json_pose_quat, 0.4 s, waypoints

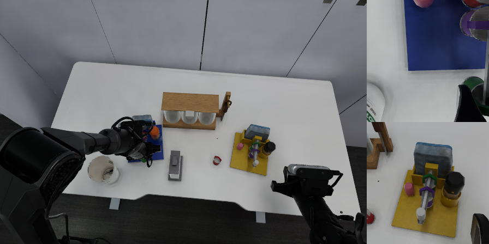R 255 -261 228, 76 2 -65, 2 -100 -1, 12. L 306 189 92, 15 1 -99, 18 -98 1, 28. Camera 83 24 858, 42 4 -91, 9 -100 0
{"right": {"position": [0.255, -0.261, 0.228], "rotation": [0.008, -0.907, -0.006, -0.420], "gripper": 0.012}, "left": {"position": [0.306, 0.189, 0.092], "rotation": [0.000, -0.993, -0.090, -0.075], "gripper": 0.028}}

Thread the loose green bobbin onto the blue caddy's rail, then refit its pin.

{"right": {"rotation": [0.008, -0.908, -0.006, -0.419], "gripper": 0.005}, "left": {"position": [0.313, 0.191, 0.091], "rotation": [0.004, -0.993, -0.089, -0.072], "gripper": 0.021}}
